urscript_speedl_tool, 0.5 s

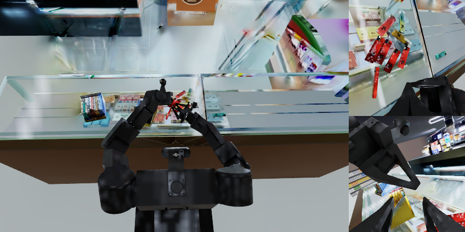R 18 1051 660, -80 -18 57, 48 37 79, 41. L 0 1032 688, 58 75 33, 81 -52 -25, 0. Camera 1181, 1 87 49, 100 -1 0

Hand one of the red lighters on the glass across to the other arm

speedl(in_tool([-0.008, 0.011, -0.054, -0.40, -0.12, 0.04]), a=5) # right
rq_move(147) # right
speedl(in_tool([0.017, -0.049, -0.084, 0.26, 0.29, 0.25]), a=5) # left
rq_move(255) # left
